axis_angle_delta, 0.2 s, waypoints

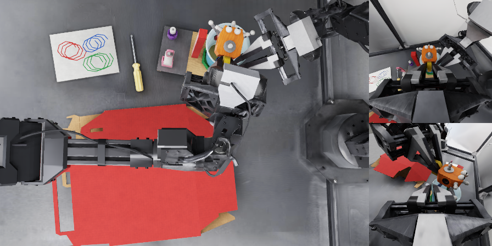R 164 -175 141, -35 85 -40, 89 43 15, 4. L 157 -139 186, 82 -17 -54, -22 -98 -2, 12. Camera 1 -9 867, 6 -7 -100, -2 -100 7

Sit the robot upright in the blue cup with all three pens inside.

right position: -0.3 0.1 -0.1; rotation: -0.61 -0.11 0.78 0.8; gripper: 0.0
left position: 0.4 -0.2 -0.3; rotation: 0.00 0.97 0.25 1.7; gripper: 0.0
